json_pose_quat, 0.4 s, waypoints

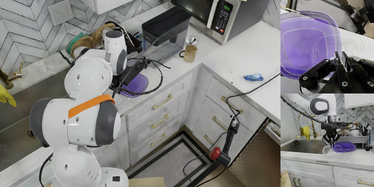R 490 -93 101, -3 0 -100, -78 62 2, 13. Camera -263 -153 1026, 62 -4 -78, -6 -100 0
{"arm": {"position": [0.490, -0.093, 0.101], "rotation": [0.012, 0.435, -0.901, -0.007], "gripper": 0.013}}

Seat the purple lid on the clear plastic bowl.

{"arm": {"position": [0.464, -0.032, 0.101], "rotation": [0.003, 0.423, -0.906, 0.001], "gripper": 0.000}}
